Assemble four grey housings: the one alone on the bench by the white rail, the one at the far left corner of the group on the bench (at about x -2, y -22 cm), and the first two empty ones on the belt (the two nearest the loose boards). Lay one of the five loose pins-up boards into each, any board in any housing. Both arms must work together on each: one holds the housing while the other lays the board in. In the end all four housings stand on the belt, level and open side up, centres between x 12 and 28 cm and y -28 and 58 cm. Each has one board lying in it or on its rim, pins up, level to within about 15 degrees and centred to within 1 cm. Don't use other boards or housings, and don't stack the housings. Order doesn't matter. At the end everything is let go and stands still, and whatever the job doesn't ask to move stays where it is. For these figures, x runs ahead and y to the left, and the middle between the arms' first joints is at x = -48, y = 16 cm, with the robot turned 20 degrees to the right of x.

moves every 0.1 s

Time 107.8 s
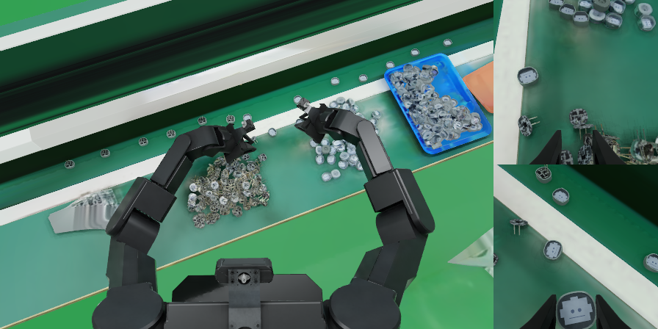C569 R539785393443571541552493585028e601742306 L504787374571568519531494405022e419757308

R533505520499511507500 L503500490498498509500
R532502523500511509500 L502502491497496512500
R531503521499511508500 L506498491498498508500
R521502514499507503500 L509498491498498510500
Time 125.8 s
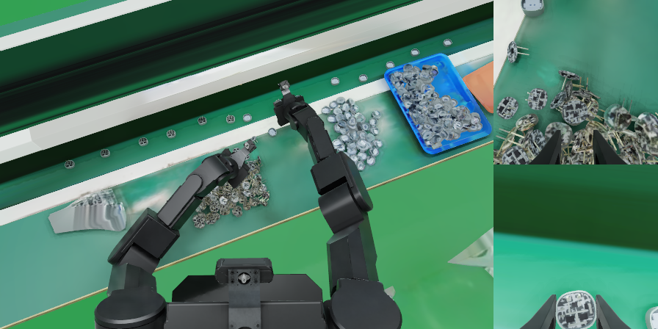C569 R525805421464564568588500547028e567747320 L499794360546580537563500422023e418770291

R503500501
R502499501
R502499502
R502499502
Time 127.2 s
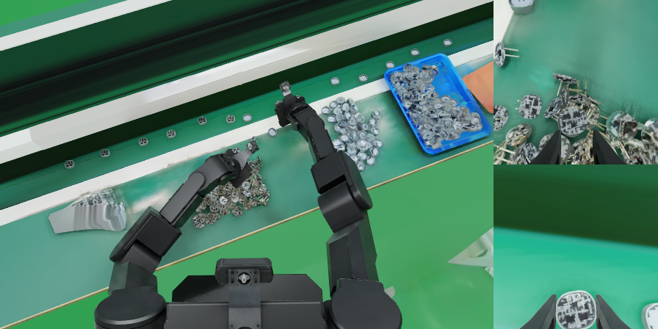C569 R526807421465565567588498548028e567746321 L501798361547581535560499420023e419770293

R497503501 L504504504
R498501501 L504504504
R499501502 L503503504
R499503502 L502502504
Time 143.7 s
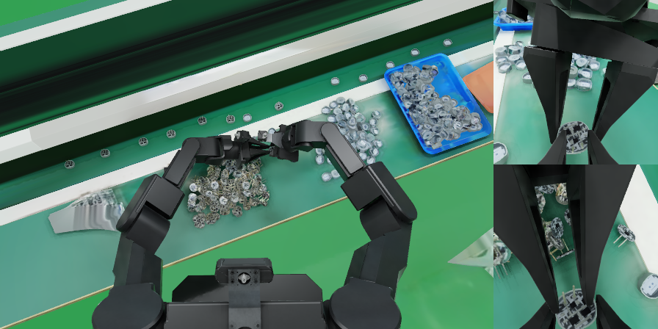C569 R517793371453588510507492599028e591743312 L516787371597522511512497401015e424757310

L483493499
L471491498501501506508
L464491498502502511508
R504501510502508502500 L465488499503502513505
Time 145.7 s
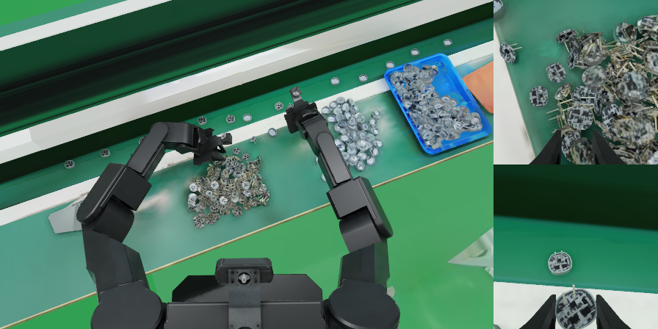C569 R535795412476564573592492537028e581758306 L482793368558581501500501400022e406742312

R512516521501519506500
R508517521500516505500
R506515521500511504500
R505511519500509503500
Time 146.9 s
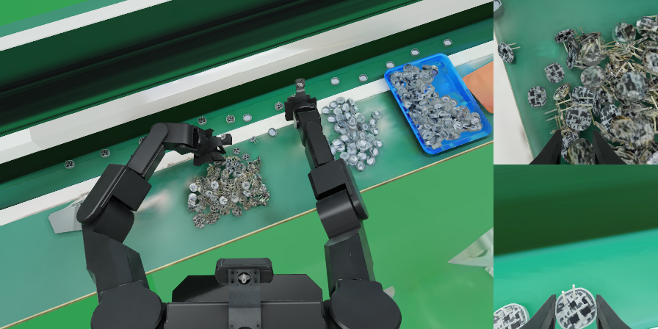C569 R539804426489560579599498516028e567753317 L482793367559581501500501400022e406743312

R499508502
R498506499
R498505498
R497505498
R498505498
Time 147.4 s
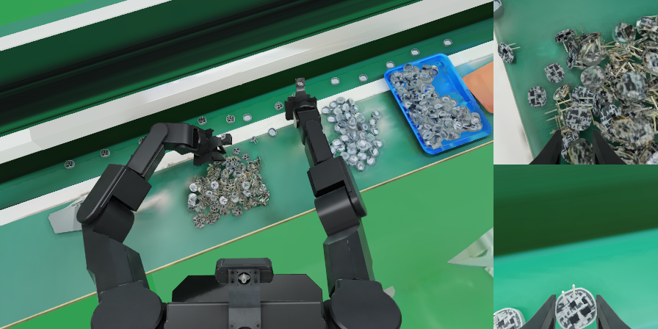C569 R539805427489560579599498515028e565751318 L482793367559581501500501400022e406743312

R497504498
R497503499
R498502499
hold
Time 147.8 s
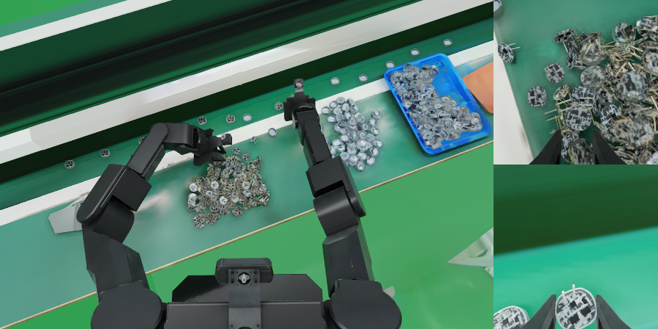C569 R538806426489561578599498515028e565751318 L482793367559581501500501400022e406743312

hold
hold
R501504500 L503505500
R501506500 L505508500
R501508499 L506511500
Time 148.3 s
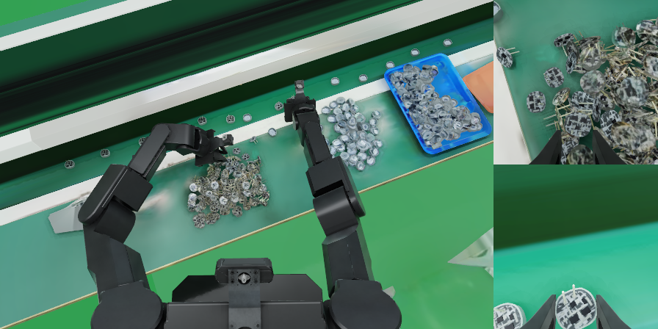C569 R539808426489561578599498515028e564751318 L483793367560580501500501400022e407743312

R499502501 L503509500
R499500502 L501509501
R498500503 L500509501
R499503502 L502510500
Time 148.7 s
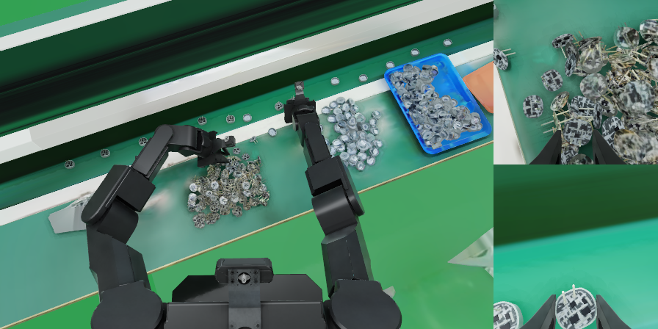C569 R539810426489561579599499515028e564751319 L485796367560580501500501400022e409745312

R499504501 L501509500
L501508501
L500507501
L500505501
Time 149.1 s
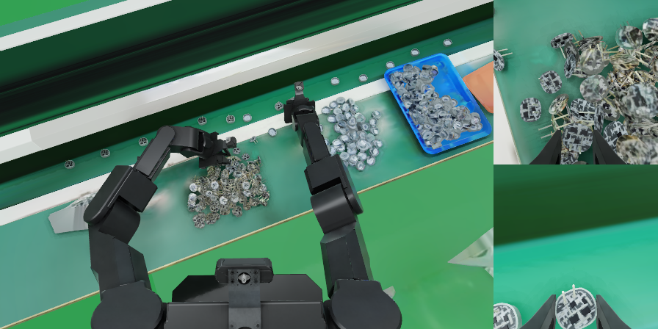C569 R539810426489561579599499515028e563750320 L485798367560580501500501400022e409745312

L499504500
L499504501
L498504501
L498503501
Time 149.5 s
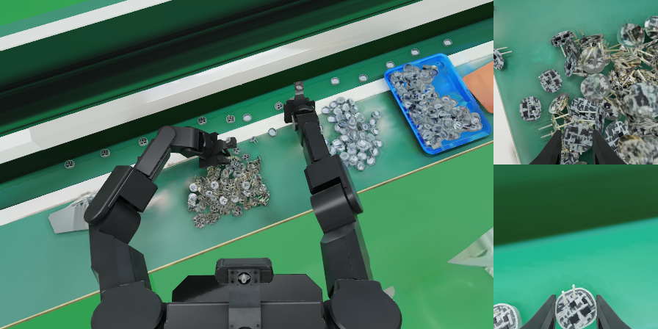C569 R539810426489561579599499515028e563750320 L485798367560580501500501400022e410745312

hold
hold
hold
R500500500500500500514 L500501500500500501495
R500500500500501500513 L500501500500500501495
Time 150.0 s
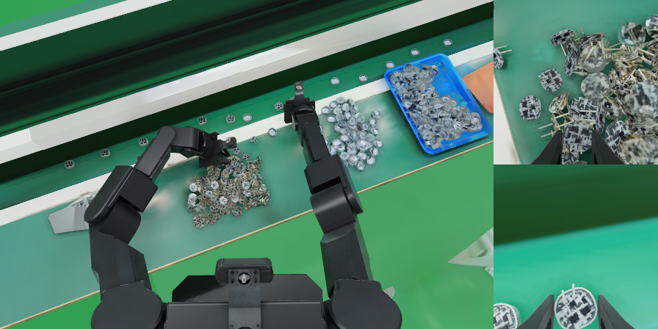C569 R539810426489561579599499515035e563750320 L485799367559580501500501400019e410745312

R500500500500500500509 L500500500500500500492
L500500500500500500493
L500500500500500500494
hold
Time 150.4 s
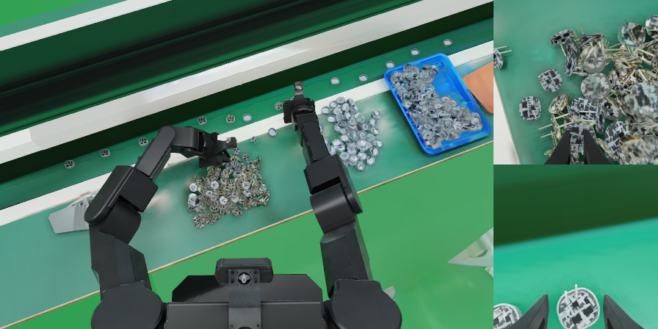C569 R538810426489561579599499515039e563750319 L485799367559580501500501400009e410745312

hold
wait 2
R502485492 L500490500
R502470484 L500480500
R487466480504496501513 L500475501501500497500
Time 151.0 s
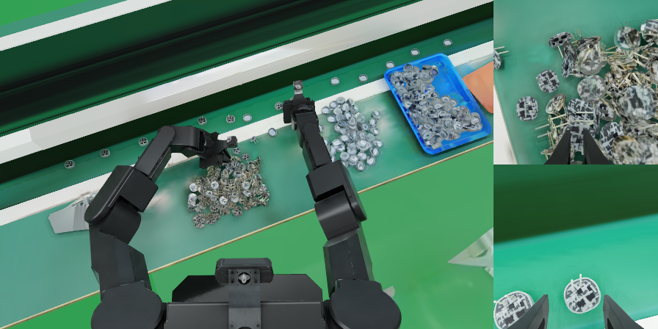C569 R538806422490564576599498514042e566754315 L486797366560580499501498400009e410745312

R477470480504493500513 L499475503502500495500
R467471485504492501508 L496477505502500496500
R464476486503491501500 L496481506502499493500
R463484483502491500500 L498484506502499489500
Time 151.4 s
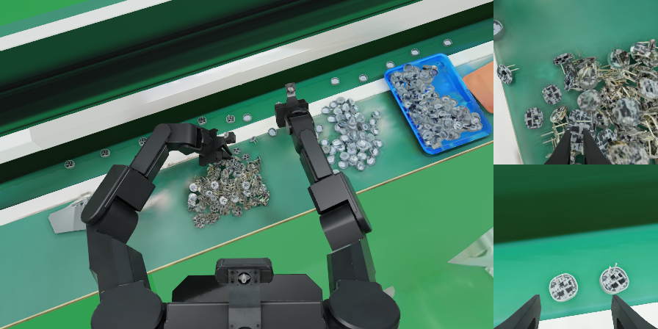C569 R529798416483563576597499523051e570760309 L487790367567574500501499400009e408745312

R462490479501491500500 L496489505501498488500
R474494485501494500500 L493496503500498493500
R471491486501494501500 L491502502498497494500
R466489484500493500500 L493500503498497491500
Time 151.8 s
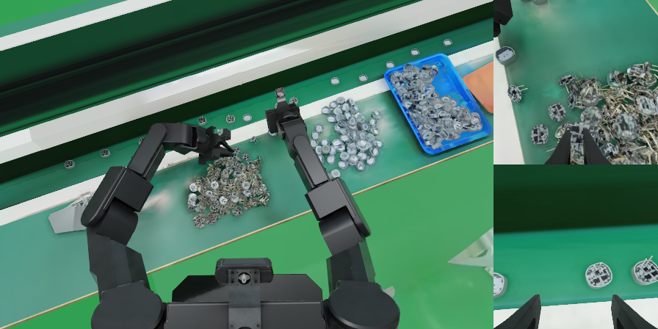C569 R521797410479565573596498529051e569762307 L488787368577564500501499400009e408746311

R457487480501490501500 L493500505499497490500
R466491485501493501500 L493501503499498494500
R471499491501494501500 L495501502498498493500
R474505494500495501500 L497498502499498490500
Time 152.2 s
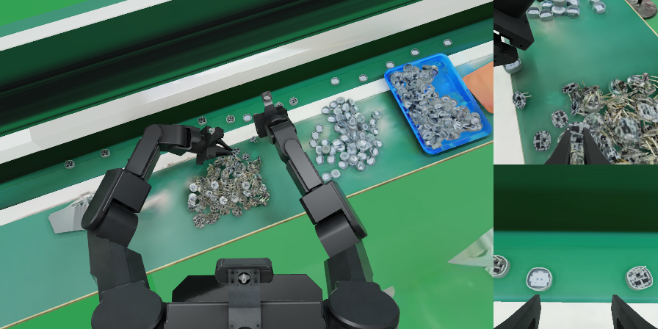C569 R512795406473564572593499536051e567763307 L487786369583556501502498400009e407747310

R472508494499495500500 L497501504499497491500
R476508495499496500500 L499501501499498493500
R486509500 L501499501499499493500
R494510503 L501498501499499493500
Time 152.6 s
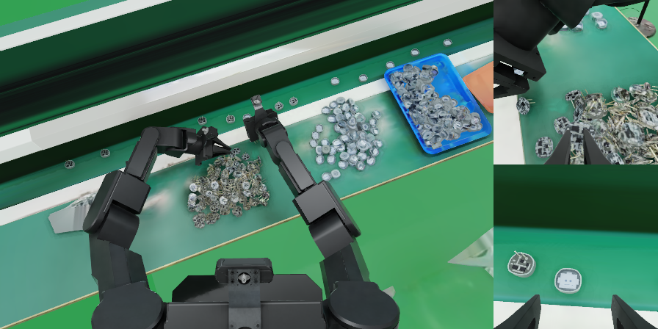C569 R504798405469565570591500541051e563764307 L487786370589546503504497400009e407749308

R497510504 L500499502498498493500e499497502
R495506505 L500501501499499494500e498496502
R493503505 L497504500499500498500
R492504504 L495500503500499497500
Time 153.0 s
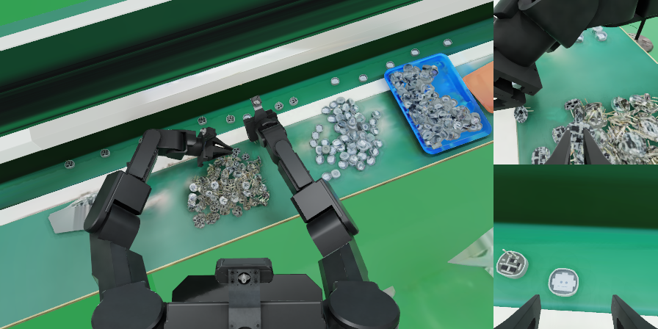C569 R504802406470565569591500540051e561763308 L488786370593537503506495400009e408749308

R494502503 L496498503
R495500502 L497498504499498492500
R495498501 L498495504499498485500
R495496501 L498498504499498490500
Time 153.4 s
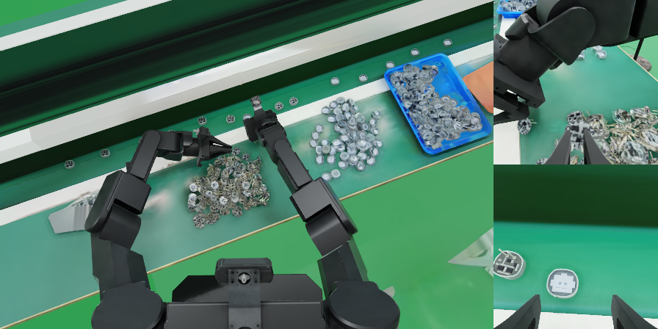C569 R504804407470566569592500540051e561763309 L487785371597525505506494400009e409749309

R495496501 L500500502499499498500
R495496501 L501498501
R495497501 L501497501
R497498500 L501498501
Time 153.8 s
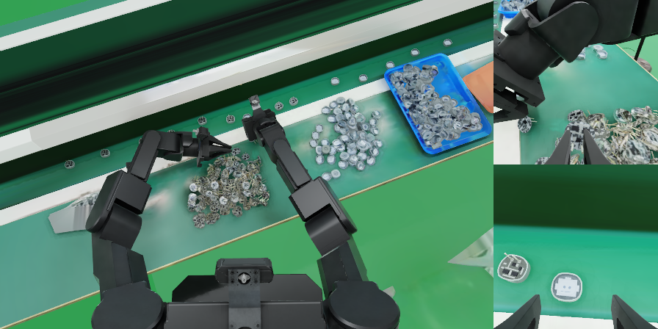C569 R502803407469565569591500541051e560763309 L487785371597524505506494400009e409750309

L500498501
L500498501
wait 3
R496503501
R492506501
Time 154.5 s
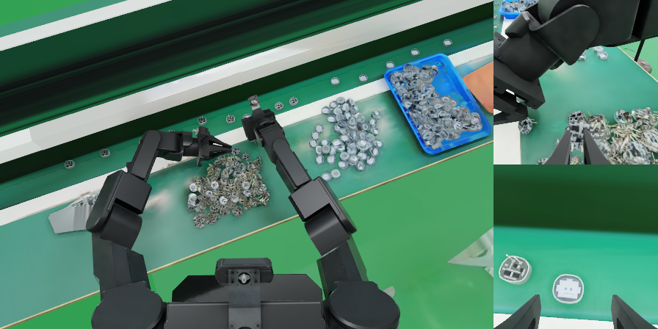C569 R502803407469565570591499541051e560762309 L487785371597524505507494400009e409750309

R492508501
R494507502
R498508505
R499511507
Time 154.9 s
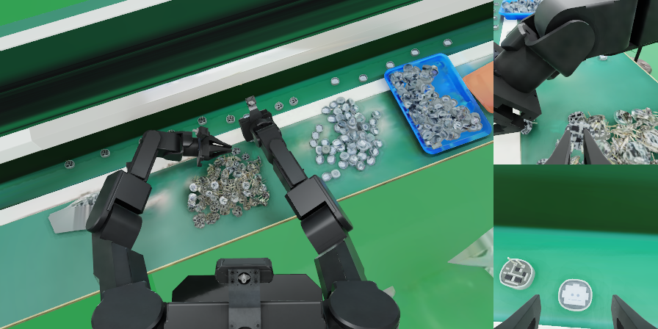C569 R500805408469564570591499541051e557762311 L487785371597524505507494400009e409750309

R497512506 Le496494503
R496513505 Le496493503
R497510504 L497505498
R499509503 L494501501
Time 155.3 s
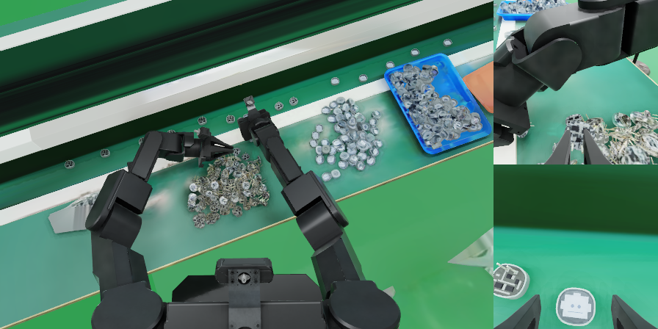C569 R499809410469565570591499541051e554760313 L489785370597523504506493400009e409749309

R499506502 L496498502
R499504501 L499498501
R498502501
R498500501
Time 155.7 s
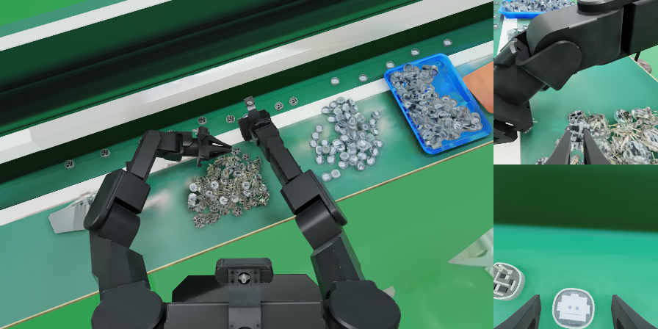C569 R499810411469565569591499541051e554759313 L487785371597524505507493400009e408748309

R498500501500500500495
R498500500500500500495
R498500500500500500492
R499500500500500500492
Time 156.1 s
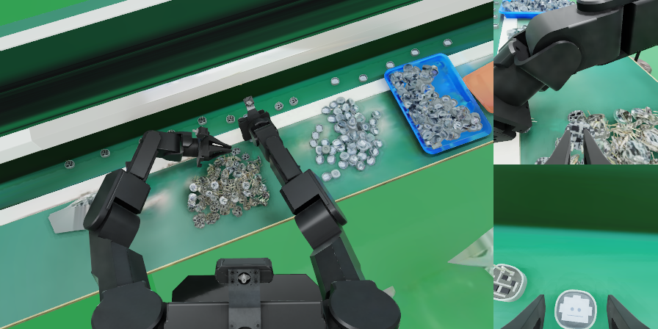C569 R498810411469565569591499541045e553759313 L487785371597524505507493400009e408748309

R500500500500500500492
R500500500500500500492
R500500500500500500492
R500500500500500500492
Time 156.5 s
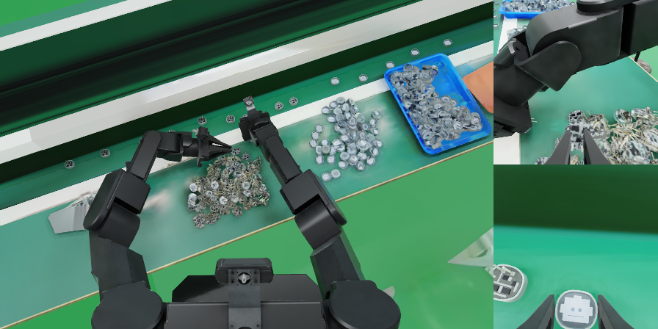C569 R498810411469565569591499541030e553759314 L487785371597524505507493400009e408748309

R501500500500500500492
R500500500500500500493
R501500500500500500494
R500500500500500500495
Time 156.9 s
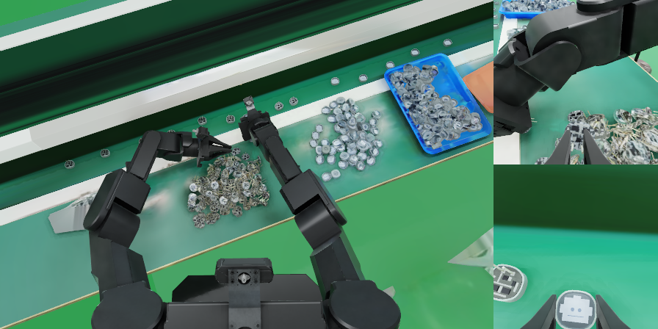C569 R498810411469565569591499541027e553759314 L487785371597524505507493400009e408748309

R500500501500500500506
hold
hold
hold
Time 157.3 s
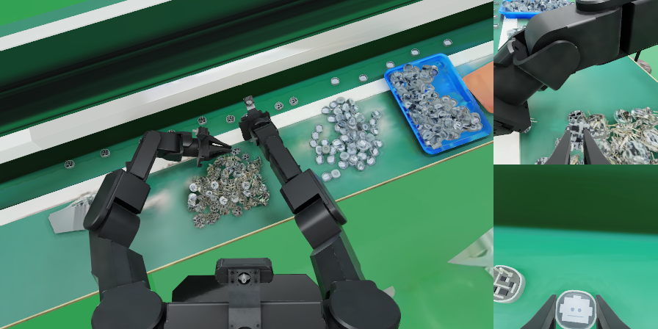C569 R499810411469565569591499541027e553759314 L487785371597524505507493400009e408748309

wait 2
R500490499
R500480499
R502473495500495499500
R506471490501491498500 Le497494503
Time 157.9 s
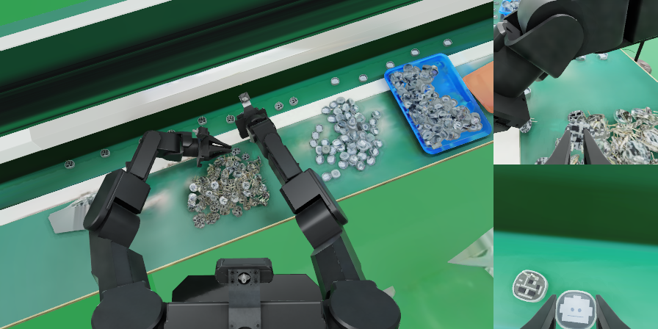C569 R495805410468567566590499545027e554759314 L487785371597524505507493400009e408748309

R519481485500488496500 Le497493503
R521491478498485494500e540498494 L499502499
R519496475498483493500e537495495
R516494476498482493500 L502500499
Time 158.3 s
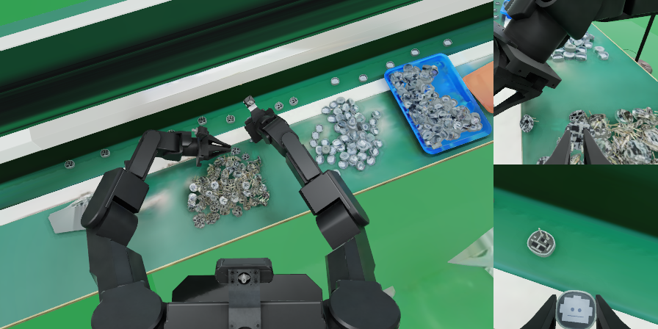C569 R501800402460572556578494563027e567757313 L487785371597524505507493400009e407747310

R514491477498484494500 L502501499
R515491478498484494500 L502500499
R515490478498483494500
R517489481499483493500
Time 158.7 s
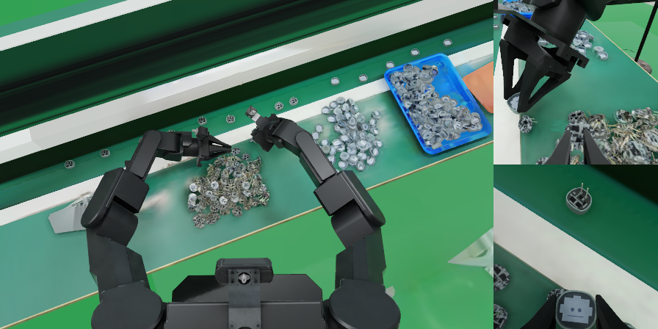C569 R505800391453580538557494582027e577754312 L487785371597524505507493400009e408747310

R517487482499484494500
R516488480499484494500
R516489479499483493500
R516490479498483493500
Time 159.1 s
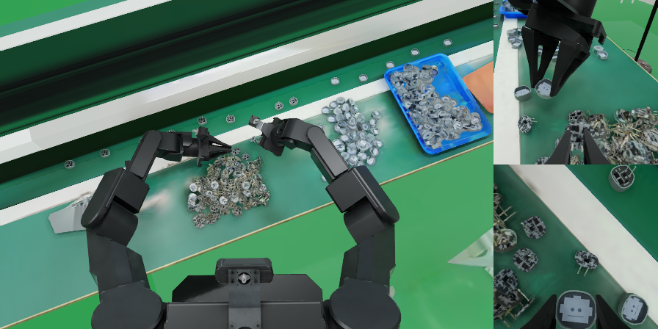C569 R510797382453585523534494594027e583749313 L487785371597524505507493400009e408746310

R516489481499484494500 Le498495502
R516489480499484494500 Le498495503
R515492481498486494500 L512502501501502501500
R514493485499488494500 L526503504502502500500
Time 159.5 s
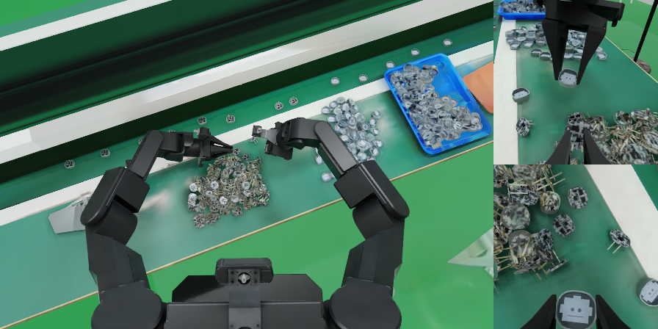C569 R514795374455589510515496599027e587744314 L488785371597524504506494400009e408746311

R511493488499489496500 L538505504502503499500
R509494492500493497500 L532505501500503499500
R507497498 L521505502499501500500
R505498499 L515505504
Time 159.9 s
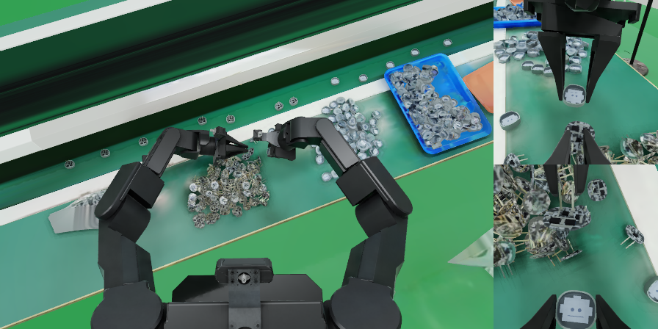C569 R516793371458591505504497600027e588742316 L500786371597522501502496400009e416746315

R504498499 L518505503500500501500
R504498499 L521503500
R504498499 L513503501
R504498499 L508503501
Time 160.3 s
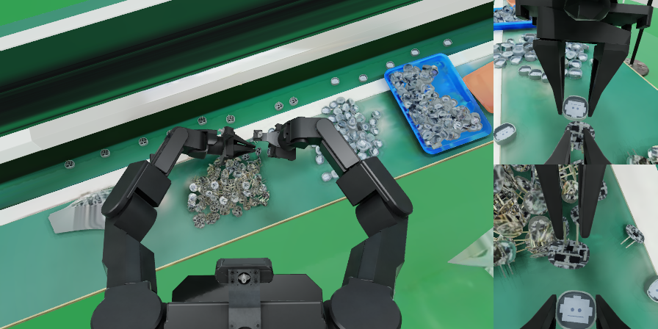C569 R516793371458591505504496600027e588742315 L505786371597523500501497400009e420746317

R504498500 L508504501
R502499500 L511502500
L513501500
L512501500
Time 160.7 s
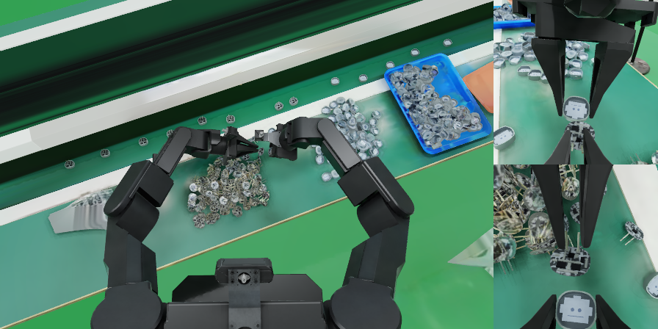C569 R517793371459591505504496600027e589741315 L507786371597524500501498400009e421747317

L511502500
L508502500
L505502500
L503503500
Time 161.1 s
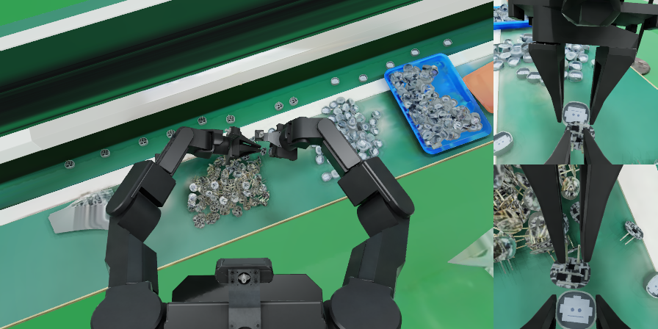C569 R517793371459591505504496600027e589741315 L509786371597524500501498400009e422747317

L503503500
L503503500
L503502500
L502502500
hold
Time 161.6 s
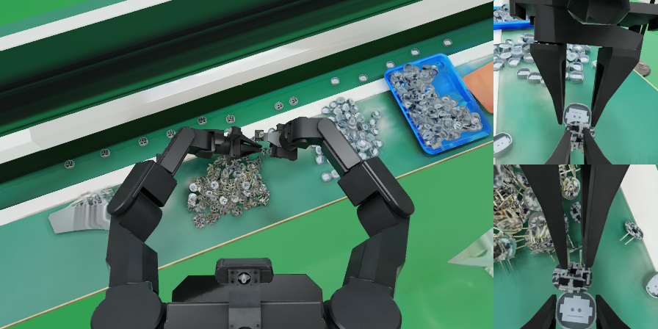C569 R517793371459591505504496600027e589741315 L510787372597523501502497400009e423747317

hold
hold
hold
L503498500
L505497500
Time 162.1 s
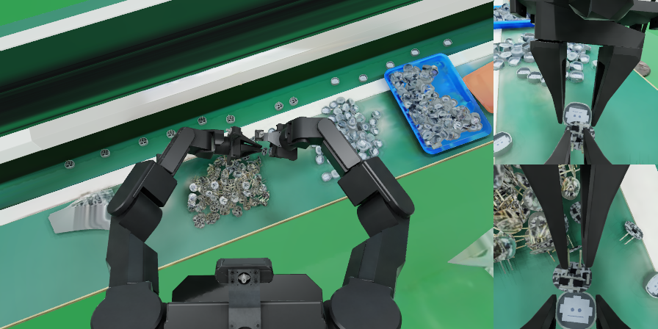C569 R517793371459591505504496600027e589741315 L510787372597523501502496400009e423747317

L506496500
L506495500
L506496500
L506496500
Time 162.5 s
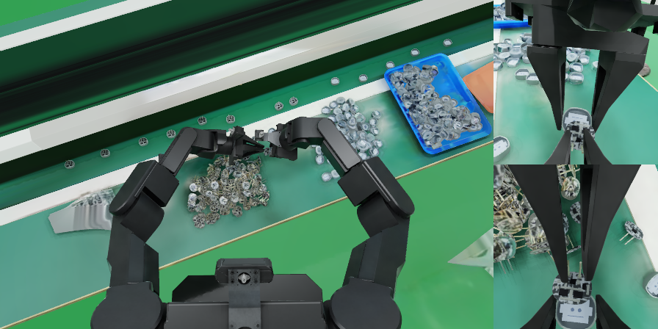C569 R517793371459591505504496600028e589741315 L512787372597524501502496400009e424747318

L506497500
L505497500
L506497500
L507497500
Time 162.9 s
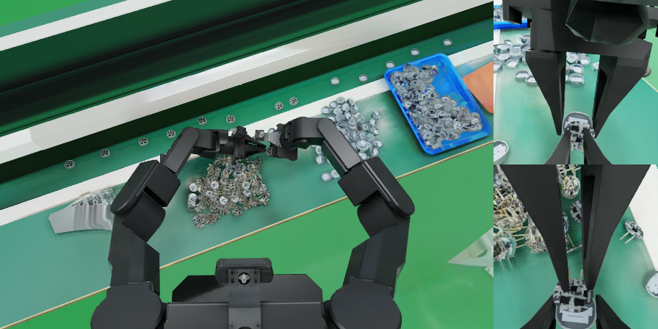C569 R517793371459591505504496600028e589741315 L514787372597524501502496400009e425747318

L509498500500499499500
L510499500
L507498499
L503499499
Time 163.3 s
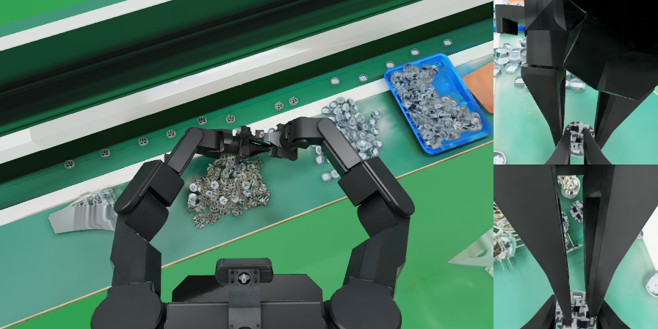C569 R517793371459591505504496600028e589741315 L517786372597524501502497400009e427748318

hold
hold
hold
hold
hold
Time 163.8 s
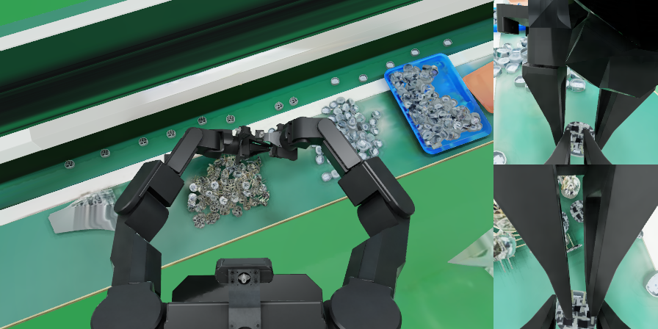C569 R517793371459591505504496600028e589741315 L516786372597523502503496400009e427748318

hold
hold
hold
L499500501
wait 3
L500499501500500499507
L500500501500500499507
L500501501500500500505
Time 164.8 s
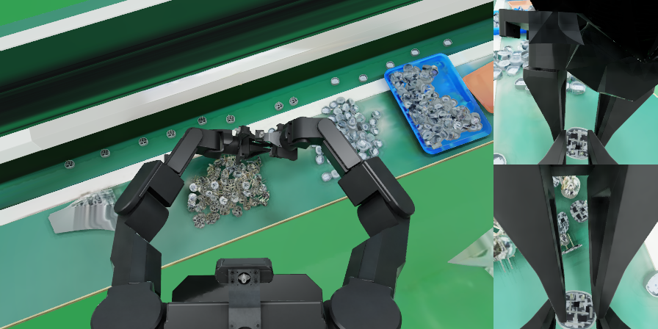C569 R517793371459591505504496600028e589741315 L517786372598522502503496400015e427748318

hold
hold
hold
L492497500
